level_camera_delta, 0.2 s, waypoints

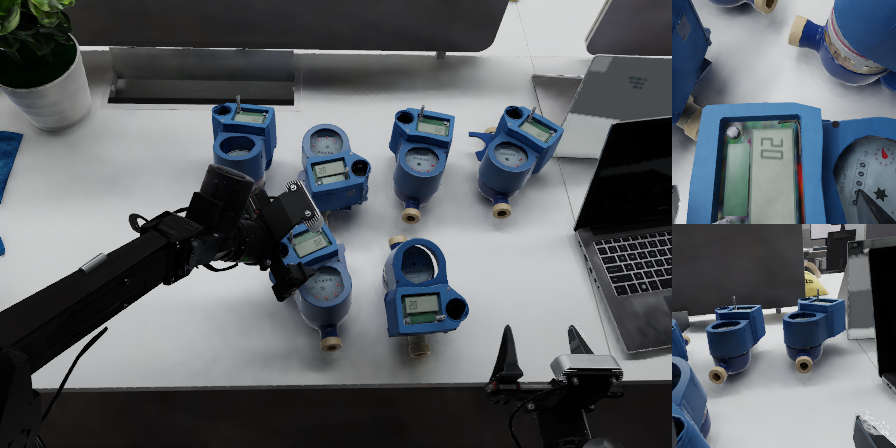R 296 702 241, -4 2 100, 99 10 4, 88. L -25 753 389, 63 71 31, 45 0 -90, 88. Camera 871, 4 87 50, 100 -4 0

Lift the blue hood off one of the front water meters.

R500500500 L500506503500498501461
